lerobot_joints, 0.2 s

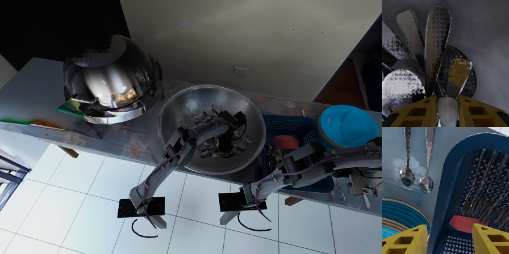R joints -85 106 102 -79 -10 91, 61 -600 195, 18 -10 -98, -7 99 -12, 37. L joints -56 142 126 -71 9 50, 254 -192 52, -10 -13 -99, -96 29 5, 15. Camera -185 -3 961, 54 -1 -84, -5 -100 -2
{"right_j1.pos": -85.0, "right_j2.pos": 106.4, "right_j3.pos": 102.0, "right_j4.pos": -78.6, "right_j5.pos": -9.9, "right_j6.pos": 91.0, "right_grip.pos": 39, "left_j1.pos": -56.2, "left_j2.pos": 141.8, "left_j3.pos": 125.9, "left_j4.pos": -70.7, "left_j5.pos": 8.7, "left_j6.pos": 50.3, "left_grip.pos": 16}

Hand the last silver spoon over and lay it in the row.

{"right_j1.pos": -82.1, "right_j2.pos": 101.8, "right_j3.pos": 99.9, "right_j4.pos": -80.3, "right_j5.pos": -9.7, "right_j6.pos": 90.7, "right_grip.pos": 41, "left_j1.pos": -56.4, "left_j2.pos": 140.8, "left_j3.pos": 124.6, "left_j4.pos": -70.8, "left_j5.pos": 8.9, "left_j6.pos": 52.2, "left_grip.pos": 0}
